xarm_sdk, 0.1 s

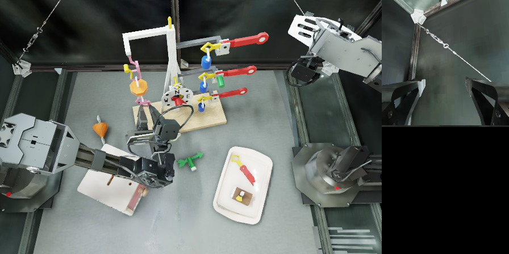R 308 -384 330, 72 -41 -55, 49 87 0, 62. L 172 90 148, 97 25 2, -23 86 45, 17. Camera -196 -27 821, 42 -2 -91, -2 -100 1
right.set_servo_cartesian([308.3, -383.6, 330.3, -179.5, 56.5, 150.8])
right.set_gripper_position(822)
left.set_servo_cartesian([172.2, 89.7, 148.3, 87.5, 63.5, 102.4])
left.set_gripper_position(222)

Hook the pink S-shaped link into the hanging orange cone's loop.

right.set_servo_cartesian([308.5, -383.5, 330.1, -179.5, 56.5, 150.9])
right.set_gripper_position(829)
left.set_servo_cartesian([172.1, 86.9, 148.4, 87.2, 63.3, 102.0])
left.set_gripper_position(35)
